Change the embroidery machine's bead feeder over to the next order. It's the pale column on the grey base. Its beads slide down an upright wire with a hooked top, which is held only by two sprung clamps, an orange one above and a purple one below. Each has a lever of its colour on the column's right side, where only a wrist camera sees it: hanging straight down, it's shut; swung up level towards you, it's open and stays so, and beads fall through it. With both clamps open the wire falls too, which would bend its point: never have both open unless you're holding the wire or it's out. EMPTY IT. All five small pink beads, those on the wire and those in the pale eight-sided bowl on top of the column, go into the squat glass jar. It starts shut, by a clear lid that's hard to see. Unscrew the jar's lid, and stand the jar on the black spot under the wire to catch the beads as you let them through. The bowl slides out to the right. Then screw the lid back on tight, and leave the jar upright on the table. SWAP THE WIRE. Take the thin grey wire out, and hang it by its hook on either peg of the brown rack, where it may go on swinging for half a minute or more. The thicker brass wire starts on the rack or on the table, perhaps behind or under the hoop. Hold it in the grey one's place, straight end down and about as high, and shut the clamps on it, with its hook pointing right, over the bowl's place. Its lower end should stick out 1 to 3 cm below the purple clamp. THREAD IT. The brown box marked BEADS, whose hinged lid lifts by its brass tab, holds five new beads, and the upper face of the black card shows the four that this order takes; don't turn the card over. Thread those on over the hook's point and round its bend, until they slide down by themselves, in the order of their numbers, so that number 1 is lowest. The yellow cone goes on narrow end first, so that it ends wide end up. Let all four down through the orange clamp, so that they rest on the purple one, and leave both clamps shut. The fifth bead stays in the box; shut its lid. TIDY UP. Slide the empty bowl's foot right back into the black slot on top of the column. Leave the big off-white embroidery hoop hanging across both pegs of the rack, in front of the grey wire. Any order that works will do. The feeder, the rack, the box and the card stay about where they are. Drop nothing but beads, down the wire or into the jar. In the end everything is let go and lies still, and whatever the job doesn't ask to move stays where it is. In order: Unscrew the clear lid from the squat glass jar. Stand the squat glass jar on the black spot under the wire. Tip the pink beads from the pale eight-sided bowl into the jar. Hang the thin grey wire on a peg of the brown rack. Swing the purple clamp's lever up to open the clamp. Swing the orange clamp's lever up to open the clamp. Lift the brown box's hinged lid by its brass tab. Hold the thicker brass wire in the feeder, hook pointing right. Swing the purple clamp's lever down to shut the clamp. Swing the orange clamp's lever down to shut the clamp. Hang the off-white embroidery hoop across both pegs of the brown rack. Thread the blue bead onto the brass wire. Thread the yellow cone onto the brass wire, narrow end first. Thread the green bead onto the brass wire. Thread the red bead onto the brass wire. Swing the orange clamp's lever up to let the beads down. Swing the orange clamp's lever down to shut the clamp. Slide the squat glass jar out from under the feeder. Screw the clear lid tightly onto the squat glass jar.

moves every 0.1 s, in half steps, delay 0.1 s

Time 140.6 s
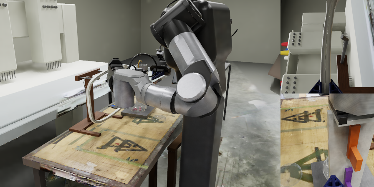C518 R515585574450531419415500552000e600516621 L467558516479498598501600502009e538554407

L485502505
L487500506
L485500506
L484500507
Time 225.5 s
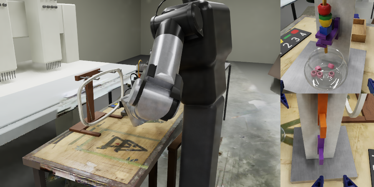C518 R509589588459554426410490543023e590510623 L497604538504521598600500496095e509557412

R475514546524490496500
R473508543522494499500
R482508532516494497500
R484510529516494497500
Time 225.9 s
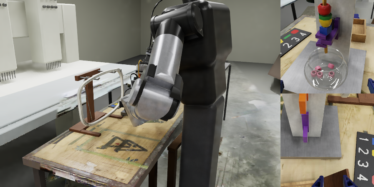C518 R504591597464565433408486536023e585509624 L497604538504521598600500496095e509557412

R483506525514496498500
R487506521510496498500
R491506515508496499500
R492506512506498499500
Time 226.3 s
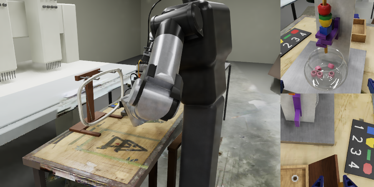C518 R502593602467572438406485532023e581509624 L497604538504521598600500496095e509557412

R491504510506498499500
R492504512506496499500
R494504511506496499500
R495504509506498499500
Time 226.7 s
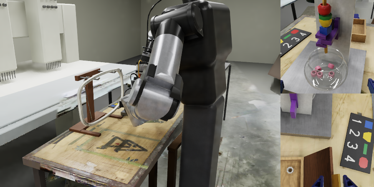C518 R500593604469574441406483529023e579509624 L497604538504521598600500496095e509557412

R496502502
R497502499
hold
hold
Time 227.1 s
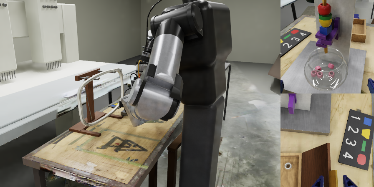C518 R500594605469576442406483529023e578509624 L497604538504521598600500496095e509557412

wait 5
R498506501
R497510499
R497524499
R496534502
R495542502
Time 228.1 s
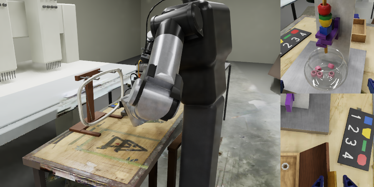C518 R499597605469576443406483528023e577510623 L497604538504521598600500496095e509557412

R493544503499498498500
R512522497
R529496491
R545486489502502505500
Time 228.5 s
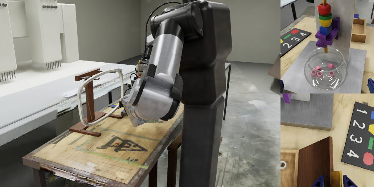C518 R499603605470576442405484527023e576514623 L497604538504521598600500496095e509557412

R554488483502500510500
R565494478504498518500
R564498476506500528500
R570512475507500530500
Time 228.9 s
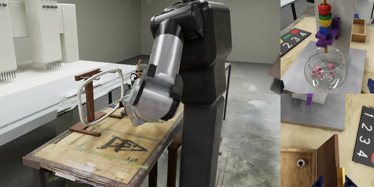C518 R510601603461574445408471527023e590508623 L497604538504521598600500496095e509557412

R569522474509500531500
R563536479509502531500
R559546480506502528500
R539534489503502516500
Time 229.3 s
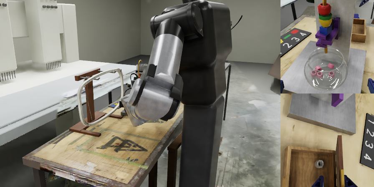C518 R522605598444566450418448523023e604506620 L497604538504521598600500496095e509557412

R529538491504502514500
R522544495507500521500
R525550493504502518500
R514540498502502514500
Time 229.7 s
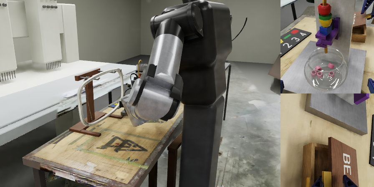C518 R527614596436560452426436520023e609514618 L497604538504521598600500496095e509557412

R507530501503502512500
R503526503502502510500
R514510498
R524496494
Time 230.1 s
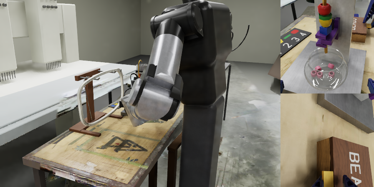C518 R529620596431555454431430520023e612521616 L497604538504521598600500496095e509557412

R535478491
R543468488
R535472489
R522482490
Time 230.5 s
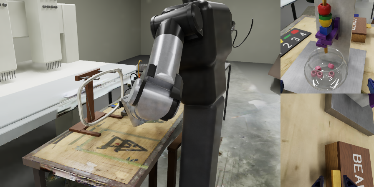C518 R536616594430555454432430520023e615517615 L497604538504521598600500496095e509557412

R509490496
R504496498
R498496501
R498496501
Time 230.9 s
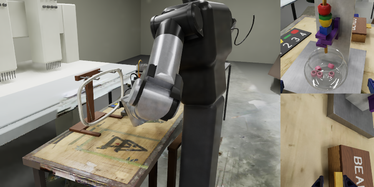C518 R538615594430555454432430520023e616514615 L497604538504521598600500496095e509558412

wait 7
L500508504
L500516511
L500522515
L501524517
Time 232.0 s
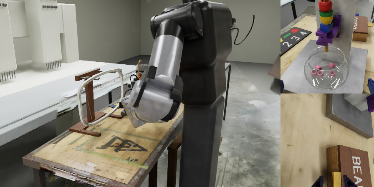C518 R538614594430555454432430520023e616514615 L496606540503521598600500497095e509559414

L501526517498502501500
L503526516
L501518513
L502516514
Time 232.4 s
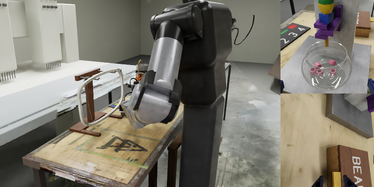C518 R538614594430555454432430520023e616514615 L496611543504521598600500496095e509563417

L501518517
L502518519
L501516517500502500500
L503514516
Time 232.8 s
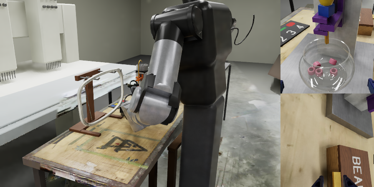C518 R538614594430555454432430520023e616514615 L496614546504521598600500496095e509565421

L502512514
L503508507
L501504508
L501504513
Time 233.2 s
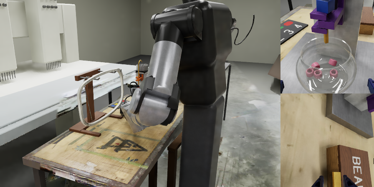C518 R538614594430555454432430520023e616514615 L497616548505521598600500495095e509567424

L502504514
L503504512
L502504510
L500504511
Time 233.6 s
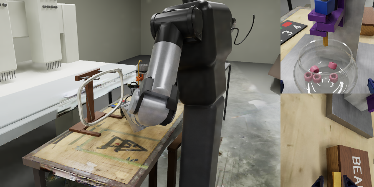C518 R538614594430555454432430520023e616514615 L497617551505521598600500495095e509568425

L500504509
L501504508
L502504510
L502504510
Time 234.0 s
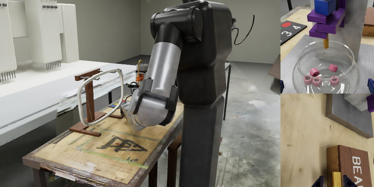C518 R538614594430555454432430520023e616514615 L497617552505521598600500495095e508569427

L501504508
L501504508
L500504509
L500502511
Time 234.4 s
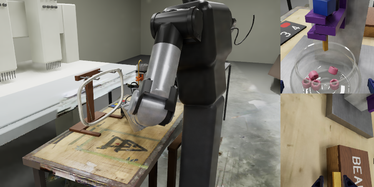C518 R538614594430555454432430520023e616514615 L497618554505521598600500495095e508570428

L502502510
L502502505
hold
hold
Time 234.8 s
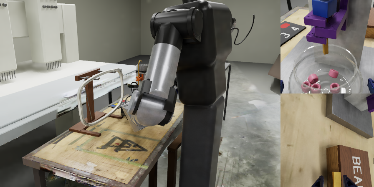C518 R538614594430555454432430520023e616514615 L497618555505521598600500495095e508570429

hold
hold
L500500500500502500460
L500500500500502500460
L500500500500500500460
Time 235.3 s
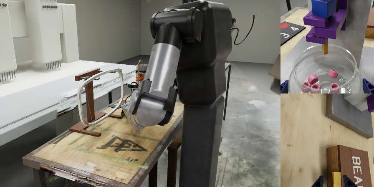C518 R538614594430555454432430520023e616514615 L497618556505521598600500495077e508570430

L502500499500500500460
L502500499500500500460
L500502500500500500460
hold
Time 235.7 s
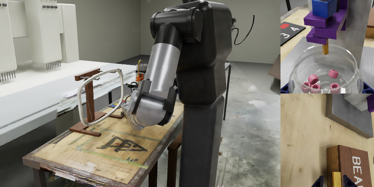C518 R538614594430555454432430520023e616514615 L497618556506521598600500494072e507570430

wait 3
L498498496
L497494493
L495494483
L494494476
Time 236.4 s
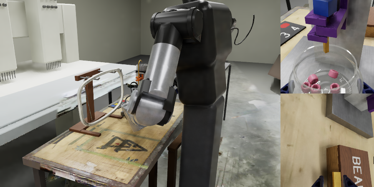C518 R538614594430555454432430520023e616514615 L497618554505521598600500494072e507569429

L494494472
L496494482
L499496483
L503494477
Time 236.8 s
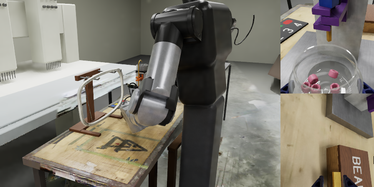C518 R538614594430555454432430520023e616514615 L496618550505521598600500494072e509568425

L502496471502502499490
L502494471
L500496471500502500490
L502496479
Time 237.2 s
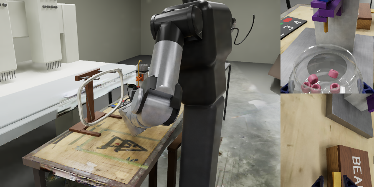C518 R538614594430555454432430520023e616514615 L496618544507521598600500493072e510566422

L504494481500506500490
L507494475502508499490
L508496473502508499490
L508500473500506500490
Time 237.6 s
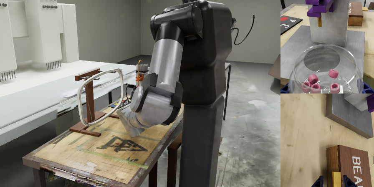C518 R538614594430555454432430520023e616514615 L498617539511521597599500489072e510564419

L508498473500506500490
L508498473500506500490
L508498473500508500490
L506498480
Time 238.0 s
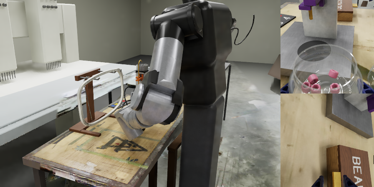C518 R538614594430555454432430520023e616514615 L499617533516521597599500484072e510562416

L504500481500506500490
L508500474500508500490
L507502471500508500490
L508502473500508500490
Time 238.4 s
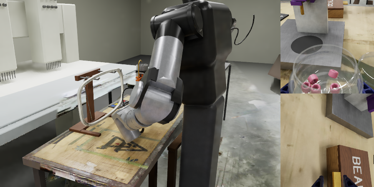C518 R538614594430555454432430520023e616514615 L501617529521521596598500479072e510560414

L508504474500508500490
L507502477500508500490
L505502478500506500490
L504502481500506500490
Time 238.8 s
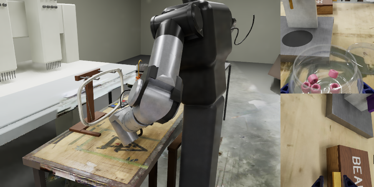C518 R538614594430555454432430520023e616514615 L503618523526521594596500473072e509558413

L504502485
L501502488500504500490
L503502488
L501504488500504500490
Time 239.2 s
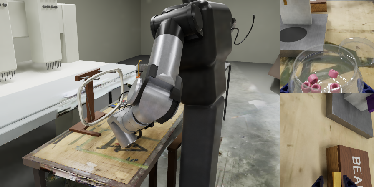C518 R538614594430555454432430520023e616514615 L504619520529521593595500470072e508558412

L504504489
L502502490502504499490
L503502492
L499502494500504500490
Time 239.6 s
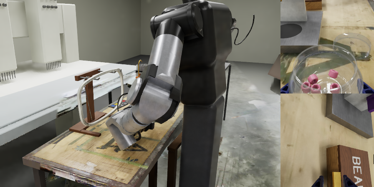C518 R538614594430555454432430520023e616514615 L505620518532521592595500467072e508557412

L502500495
L503502492
L505502491500504500490
L503502492
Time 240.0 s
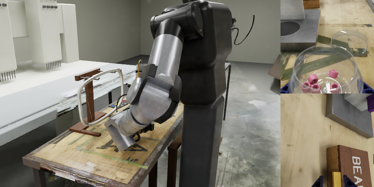C518 R538614594430555454432430520023e616514615 L505621516534521592594500466072e508557412

L502502495
L504504498
L503506501
L503508501
